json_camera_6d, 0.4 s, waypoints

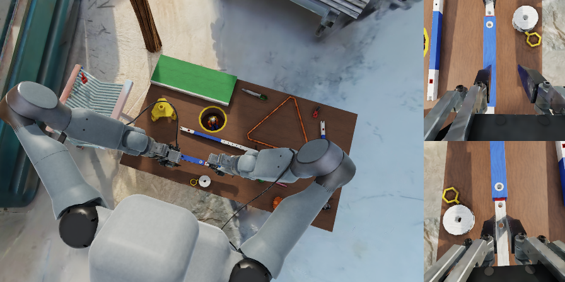R -6 105 1350, -49 5 87, 26 -94 20, 14. L -134 86 1312, 47 29 83, -27 95 -18, 36. Camera 1541, 0 -24 -97
{"right": {"position": [-0.006, 0.105, 1.350], "rotation": [-0.833, -0.325, -0.448, 0.259, -0.944, 0.203], "gripper": 0.014}, "left": {"position": [-0.134, 0.086, 1.312], "rotation": [0.838, 0.140, -0.527, -0.269, 0.947, -0.175], "gripper": 0.036}}

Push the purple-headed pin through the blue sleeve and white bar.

{"right": {"position": [0.014, 0.089, 1.357], "rotation": [-0.835, -0.345, -0.429, 0.278, -0.937, 0.214], "gripper": 0.000}, "left": {"position": [-0.134, 0.086, 1.312], "rotation": [0.838, 0.142, -0.527, -0.271, 0.947, -0.175], "gripper": 0.037}}
